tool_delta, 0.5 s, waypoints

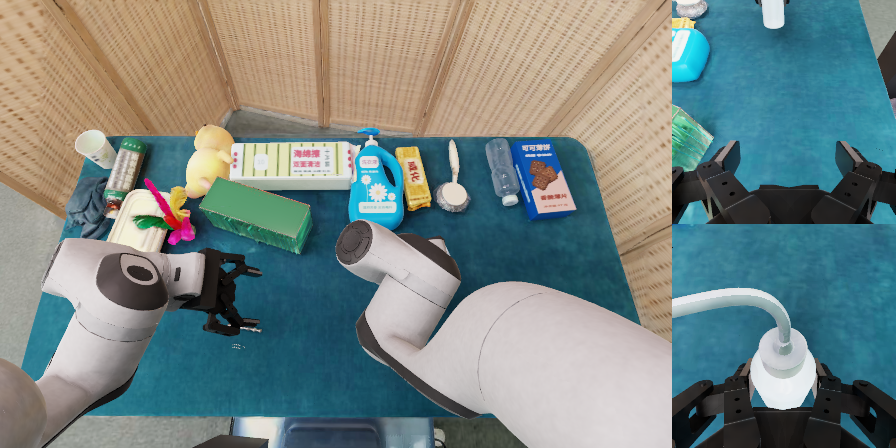R 203 774 189, 55 84 1, 3 0 -100, 46. L -156 711 148, 67 75 2, 3 0 -100, 85. Camera 871, 0 92 39, 100 0 0

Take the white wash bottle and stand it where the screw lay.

R537491532500515500460 L500500500500500500500
